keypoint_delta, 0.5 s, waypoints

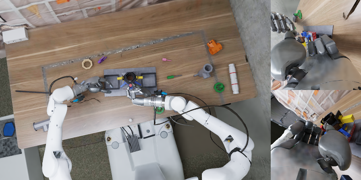R -26 1247 230, -54 10 84, 84 3 54, 13, tips -43 -148 235, -43 -169 235, -11 -127 172, 11 -127 167, 23 -134 139. L -141 1261 210, 80 36 -48, 10 70 70, 36, tips -74 142 220, -73 189 222, -32 148 127, -13 151 125, 2 166 111. Camera 1384, 0 99 16, 100 0 0

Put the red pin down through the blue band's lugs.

R499516501509497505487496492 L500500500500503503499497497t500501500i500500500r500500500
